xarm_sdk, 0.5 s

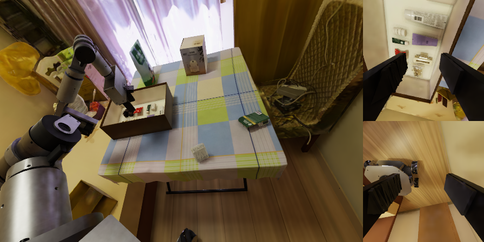R 440 -444 -1, -30 2 -95, 1 -100 -2, 72. L 552 608 169, 6 6 -100, -73 -68 -9, 54. Base. Head 35 55. Camera 292 27 595, 44 51 -74, 50 -82 -27
right.set_servo_cartesian([439.8, -444.1, -1.2, -178.7, 17.4, 1.2])
right.set_gripper_position(849)
left.set_servo_cartesian([552.0, 607.7, 168.6, -174.9, 0.2, -46.9])
left.set_gripper_position(639)
base.move(0.0, 0.0, 0.0)
head.move(34.7, 54.5)

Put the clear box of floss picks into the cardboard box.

right.set_servo_cartesian([439.8, -444.2, -1.1, -178.7, 17.4, 1.2])
left.set_servo_cartesian([536.3, 479.3, 168.6, -176.6, 0.2, -40.9])
left.set_gripper_position(633)
